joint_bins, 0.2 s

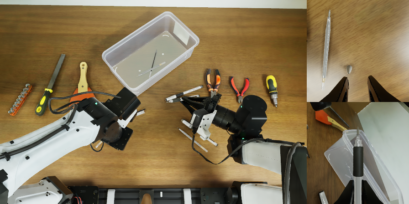R joints -1 86 11 58 -59 -67, 276 -104 140, 49 86 -15, 60 -21 77, 10. L joints -40 85 45 -48 0 -13, 178 104 58, 2 -3 -100, -44 -90 2, 22. Camera 39 -1 747, 36 -1 -93, 1 -100 1

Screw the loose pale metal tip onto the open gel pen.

128 128 128 128 128 128 0 127 129 127 129 128 129 61
